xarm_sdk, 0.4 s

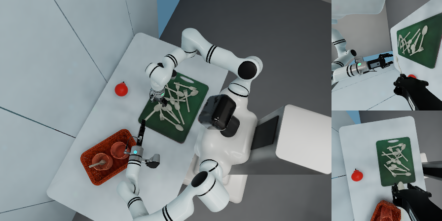R 308 -74 261, 0 0 -100, -98 20 0, 45. L 339 54 273, 26 -93 -26, 14 31 -94, 1. Camera 138 242 1312, 11 -26 -96, -92 -39 0
right.set_servo_cartesian([308.0, -74.3, 261.3, -179.8, 0.0, -101.5])
right.set_gripper_position(616)
left.set_servo_cartesian([339.1, 54.0, 273.1, -105.7, 12.3, -167.6])
left.set_gripper_position(16)

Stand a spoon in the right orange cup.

right.set_servo_cartesian([304.4, -72.9, 243.4, -179.7, 0.0, -107.6])
right.set_gripper_position(225)
left.set_servo_cartesian([357.1, 84.9, 300.1, -120.5, 22.5, -177.6])
left.set_gripper_position(0)
